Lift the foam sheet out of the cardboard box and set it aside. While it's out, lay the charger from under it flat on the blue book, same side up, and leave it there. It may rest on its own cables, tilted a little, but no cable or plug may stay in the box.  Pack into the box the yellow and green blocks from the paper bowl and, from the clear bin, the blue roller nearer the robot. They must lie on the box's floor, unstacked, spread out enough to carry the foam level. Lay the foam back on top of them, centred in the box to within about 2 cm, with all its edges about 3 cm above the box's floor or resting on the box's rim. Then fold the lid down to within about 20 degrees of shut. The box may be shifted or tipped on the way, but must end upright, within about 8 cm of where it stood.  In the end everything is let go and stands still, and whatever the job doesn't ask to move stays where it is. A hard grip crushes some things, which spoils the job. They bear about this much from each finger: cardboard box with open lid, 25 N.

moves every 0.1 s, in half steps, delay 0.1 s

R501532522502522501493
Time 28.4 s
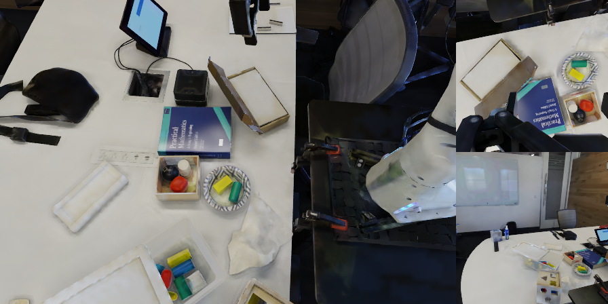C563 R518596364522598499469506405087e612511319

R502564546502544501493
R504604576503570503485
R506634596500588504490
R507650604500598504482
R505654605502602505490
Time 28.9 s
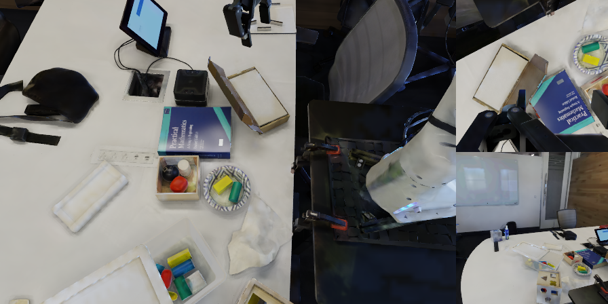C563 R518609375520598494440507420069e607512322

R502652601503604503483
R500650600503606503491
R500648600503606503483
R500648605503606503491
R501648607503606503483
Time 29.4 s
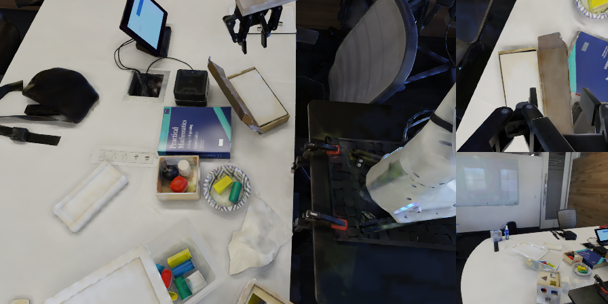C563 R520637395510598486404506472045e591515332

R500648609505606504491
R497646612506604502482
R495646616504604502491
R494648619504604502482
R493650621504604502491
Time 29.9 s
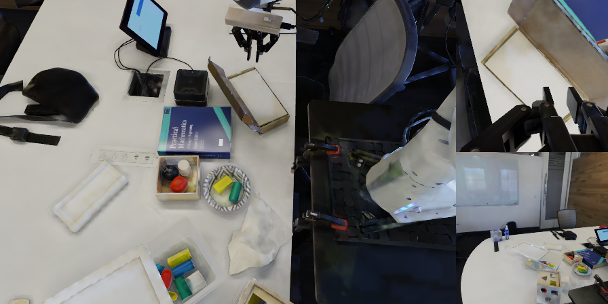C563 R521664413497599485407503537021e574525344

R494644619504600502480
R493640612504594502488
R487616595504580502490
R485596579503566503500
R481560553503544503500
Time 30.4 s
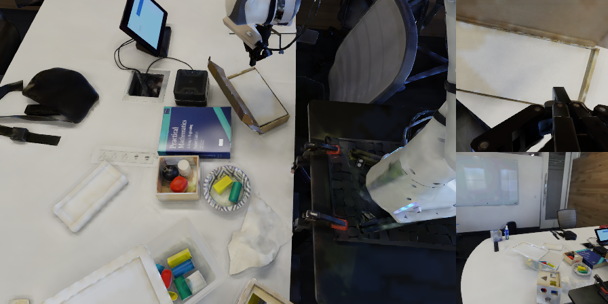C563 R523689431491599492442501582000e561542357

R481530533500526504500
R481508518500514504500
R484496513500508504500
R486494507500506504500
R489496504500506504500
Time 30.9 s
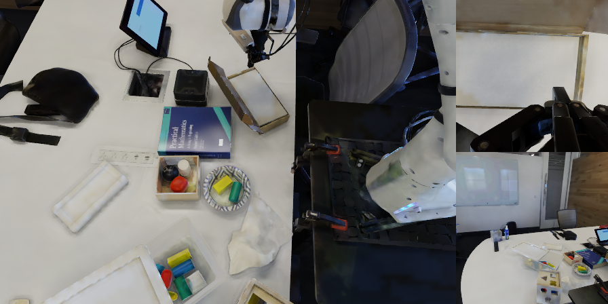C563 R522695436490599494453501588000e557549361

R493498501498504504500
hold
hold
hold
hold
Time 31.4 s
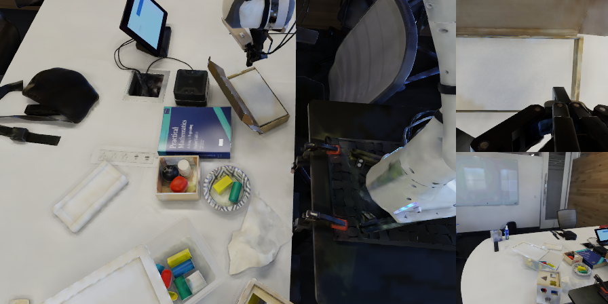C563 R521694437488599494455500589000e558549362

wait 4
R503532497
R507566494
R509594493
R512614497
R510604502
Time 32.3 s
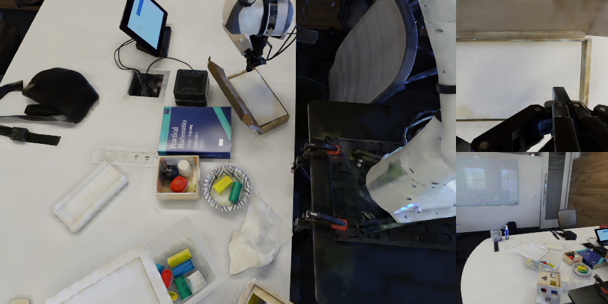C563 R521701435487599493457501590000e557552364

R505586509
R502566512
R498552514504494502500
R499544513504494502500
R499544513504494502500
